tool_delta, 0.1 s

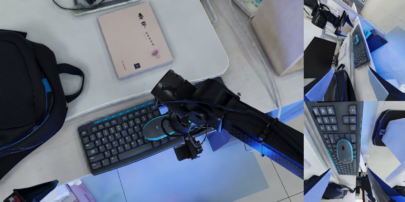R 45 677 162, -21 98 3, 34 10 -93, 86. L -202 652 4, 67 29 68, 17 84 -52, 85. Camera 795, 0 94 33, 100 0 0

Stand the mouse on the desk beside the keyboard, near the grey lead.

R511506504489503498501 L501497498500500501501
